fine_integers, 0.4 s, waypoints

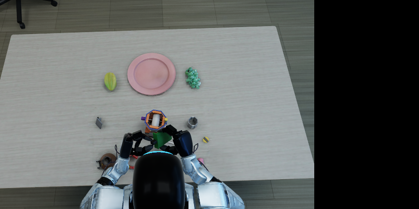R 221 -8 178, 11 97 -21, 72 7 69, 59, tips -53 48 120, -55 117 128, -62 41 42. L 205 29 192, 7 -100 1, 73 6 68, 19, tips 6 74 131, 5 97 127, 45 43 58. Camera -10 0 1082, 38 0 -92, -4 -100 -1
22112,-792,17847,-9410,-19552,-16501,5941,-5290,4818,12013,-5492,11688,12786,-6221,4080,4186,20458,2916,19154,14353,6833,-5871,1892,550,7412,13087,509,9682,12739,4545,4293,5822

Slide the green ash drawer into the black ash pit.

22112,-792,17847,-9417,-19538,-16491,1623,-5290,4820,12013,-5495,11699,12786,-6220,4081,4184,20411,2082,19301,14406,6780,-5785,0,474,7898,12936,416,9357,12619,4545,4294,5819
